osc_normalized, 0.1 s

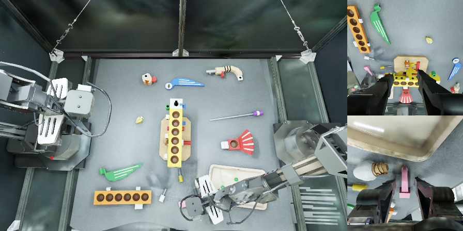R -206 -45 12, -14 52 -84, -96 -29 -1, 30. L 3 272 314, -1 -31 -95, 100 0 -1, 32. Camera -146 29 828, 32 1 -95, 1 -100 0

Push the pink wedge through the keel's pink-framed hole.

[-0.009, -0.005, -0.005, 0.000, 0.000, 0.000, 1.00, 0.000, 0.000, 0.000, 0.000, 0.000, 0.000, -0.08]
